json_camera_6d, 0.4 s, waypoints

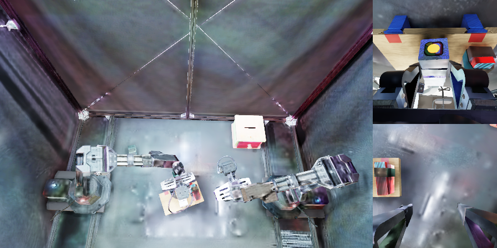R 171 275 1033, -12 17 98, 94 -28 17, 60. L -25 330 1113, 12 82 56, 95 -26 18, 37. Camera 1221, 2 -45 -89
{"right": {"position": [0.171, 0.275, 1.033], "rotation": [-0.306, -0.944, 0.124, 0.944, -0.284, 0.168], "gripper": 0.060}, "left": {"position": [-0.025, 0.330, 1.113], "rotation": [-0.295, -0.507, 0.810, 0.948, -0.263, 0.180], "gripper": 0.037}}

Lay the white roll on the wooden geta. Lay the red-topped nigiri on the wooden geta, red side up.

{"right": {"position": [0.171, 0.275, 1.033], "rotation": [-0.306, -0.944, 0.123, 0.944, -0.284, 0.168], "gripper": 0.061}, "left": {"position": [-0.024, 0.327, 1.107], "rotation": [-0.297, -0.501, 0.813, 0.946, -0.268, 0.180], "gripper": 0.050}}
